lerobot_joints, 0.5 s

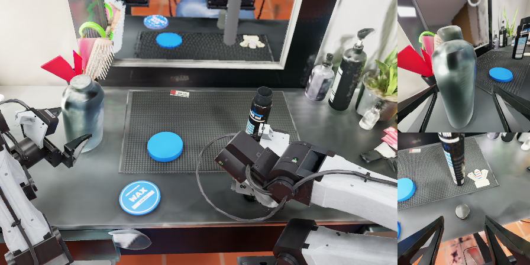R joints 53 41 29 -57 38 59, 171 -176 108, 67 -15 -73, -23 -97 -1, 71. L joints 33 103 14 82 73 18, 311 243 116, 77 -63 -3, -62 -75 -21, 98. Camera -253 4 699, 68 -7 -73, -5 -100 5
{"right_j1.pos": 52.7, "right_j2.pos": 40.7, "right_j3.pos": 29.3, "right_j4.pos": -57.3, "right_j5.pos": 38.4, "right_j6.pos": 59.0, "right_grip.pos": 72, "left_j1.pos": 33.3, "left_j2.pos": 103.0, "left_j3.pos": 14.0, "left_j4.pos": 82.4, "left_j5.pos": 72.6, "left_j6.pos": 18.2, "left_grip.pos": 100}

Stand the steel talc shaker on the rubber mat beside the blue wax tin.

{"right_j1.pos": 52.7, "right_j2.pos": 40.7, "right_j3.pos": 29.3, "right_j4.pos": -57.3, "right_j5.pos": 38.4, "right_j6.pos": 59.0, "right_grip.pos": 72, "left_j1.pos": 23.0, "left_j2.pos": 109.2, "left_j3.pos": 19.4, "left_j4.pos": 85.3, "left_j5.pos": 58.1, "left_j6.pos": 13.3, "left_grip.pos": 100}
